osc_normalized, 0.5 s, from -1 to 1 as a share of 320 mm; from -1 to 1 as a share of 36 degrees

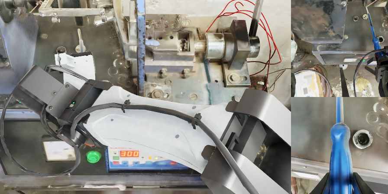R 293 120 390, 56 8 -83, 18 -98 3, 25. L 276 277 629, 46 1 -89, 2 -100 0, 98. Camera 3 17 1019, 43 -2 -90, 0 -100 2

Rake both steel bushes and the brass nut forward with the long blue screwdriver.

[0.001, 0.000, -0.001, 0.000, 0.000, 0.000, 1.00, 0.000, 0.000, 0.000, 0.000, 0.000, 0.000, -1.00]
